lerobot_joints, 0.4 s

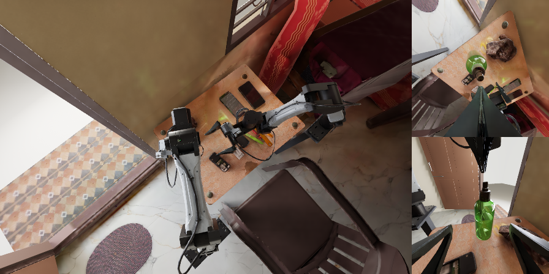R joints 55 127 65 58 -21 -1, 283 107 142, 24 97 -6, 97 -24 0, 98. L joints -32 109 117 -91 0 -85, 314 203 236, 11 -7 -99, 79 -59 13, 0. Camera 161 262 958, 19 -18 -96, -67 -74 0
{"right_j1.pos": 54.9, "right_j2.pos": 127.1, "right_j3.pos": 65.2, "right_j4.pos": 58.2, "right_j5.pos": -21.2, "right_j6.pos": -0.9, "right_grip.pos": 99, "left_j1.pos": -31.9, "left_j2.pos": 108.8, "left_j3.pos": 117.1, "left_j4.pos": -90.8, "left_j5.pos": 0.3, "left_j6.pos": -85.2, "left_grip.pos": 0}

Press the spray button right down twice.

{"right_j1.pos": 54.9, "right_j2.pos": 127.1, "right_j3.pos": 65.2, "right_j4.pos": 58.2, "right_j5.pos": -21.2, "right_j6.pos": -0.9, "right_grip.pos": 100, "left_j1.pos": -31.2, "left_j2.pos": 112.1, "left_j3.pos": 117.3, "left_j4.pos": -90.6, "left_j5.pos": 0.3, "left_j6.pos": -85.1, "left_grip.pos": 0}
